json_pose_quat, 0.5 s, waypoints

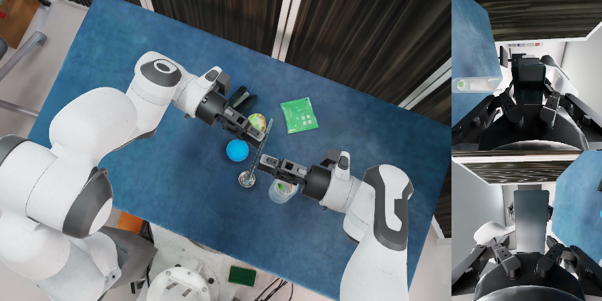R 427 -23 303, -19 98 1, 0 1 -100, 85. L 470 15 296, -5 -100 -1, 0 -1 100, 69. Camera 218 -64 1473, 16 11 -98, 53 -85 -1
{"right": {"position": [0.427, -0.023, 0.303], "rotation": [0.709, -0.699, -0.067, 0.068], "gripper": 0.085}, "left": {"position": [0.470, 0.015, 0.296], "rotation": [0.704, 0.710, -0.018, -0.017], "gripper": 0.069}}

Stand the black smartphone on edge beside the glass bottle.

{"right": {"position": [0.427, -0.013, 0.298], "rotation": [0.697, -0.711, -0.067, 0.065]}, "left": {"rotation": [0.703, 0.711, -0.018, -0.017], "gripper": 0.029}}
